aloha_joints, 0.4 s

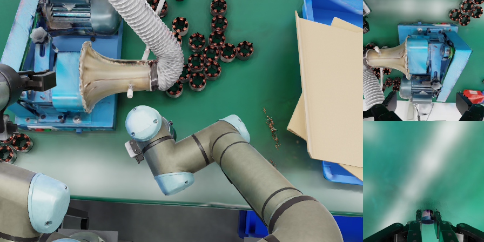R joints 120 -80 129 -138 -100 91, 325 37 30, 8 -16 -98, 87 50 -1, 20. L joints 74 -127 113 -104 -82 -16, 369 317 419, 48 0 -88, -3 100 -1, 87. Camera 73 -4 1256, 25 1 -97, 4 -100 0
[1.283, -2.221, 1.967, -1.808, -1.436, -0.275, 1.00, 2.099, -1.401, 2.250, -2.414, -1.752, 1.591, 0.23]

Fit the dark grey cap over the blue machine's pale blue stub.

[1.283, -2.221, 1.967, -1.808, -1.436, -0.275, 1.00, 1.753, -1.444, 2.307, -2.311, -1.249, 1.217, 0.00]
